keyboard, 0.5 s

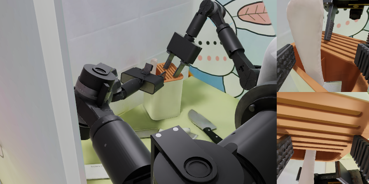R 136 682 1138, -45 86 -24, 49 1 -87, 65. L 68 673 1105, 52 17 84, 85 3 -53, 68. Camera 895, 0 57 82, 100 0 0

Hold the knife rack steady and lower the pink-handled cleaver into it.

R> x1 L> a2 r5 s4 k1 e1
